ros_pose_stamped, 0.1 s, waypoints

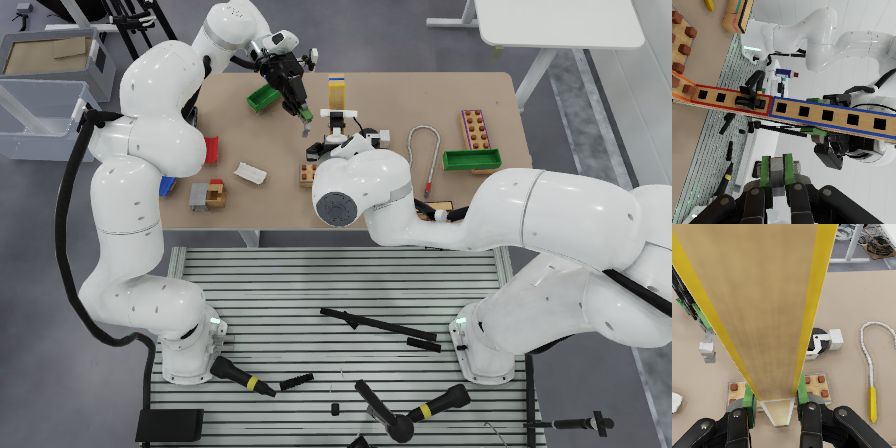R 379 2 254, 82 1 -57, 1 -100 0, 32. L 472 81 235, -80 -53 -28, -15 -28 95, 10. Camera -192 -1 1043, 41 1 -91, 0 -100 -1
right_pose: {position: {x: 0.3786, y: 0.0021, z: 0.2540}, orientation: {x: -0.887, y: -0.004, z: -0.461, w: 0.003}}
right_gripper: {position: 0.0323}
left_pose: {position: {x: 0.4718, y: 0.0805, z: 0.2349}, orientation: {x: 0.733, y: -0.322, z: -0.323, w: 0.505}}
left_gripper: {position: 0.0102}

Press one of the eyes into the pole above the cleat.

right_pose: {position: {x: 0.3787, y: 0.0020, z: 0.2530}, orientation: {x: -0.885, y: -0.008, z: -0.466, w: 0.003}}
right_gripper: {position: 0.0000}
left_pose: {position: {x: 0.4669, y: 0.0455, z: 0.2449}, orientation: {x: 0.685, y: -0.332, z: -0.334, w: 0.555}}
left_gripper: {position: 0.0004}
